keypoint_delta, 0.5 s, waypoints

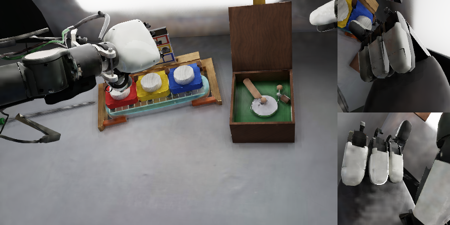R 156 515 553, -75 -8 66, -34 -81 -49, 42, tips 38 108 70, 42 40 77, 22 76 5, 36 77 -8, 48 76 -26. L -204 586 576, 8 100 3, 78 -8 62, 24, tips 37 -92 65, 37 -41 66, 23 -70 6, 37 -68 -8, 51 -65 -21. Camera 719, -18 77 61, 98 22 0

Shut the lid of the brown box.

R469508494533497525543471539t500499500i500501500l500500500 L463502512483503500481497484t500501500i500500500
